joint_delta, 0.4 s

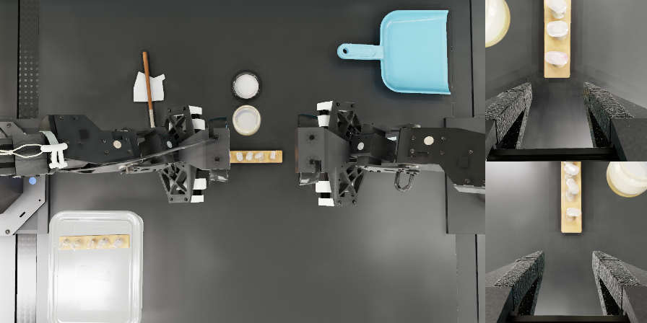R joints -6 -7 44 8 21 -13, 31 -93 77, 0 54 -84, 100 0 0, 39. L joints 7 7 39 -14 15 18, 34 59 28, -1 -50 -87, -100 -2 2, 38. Camera 1 -4 778, 3 1 -100, -1 -100 -1

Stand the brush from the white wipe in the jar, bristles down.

R500500500500500500499 L543442504523588367501
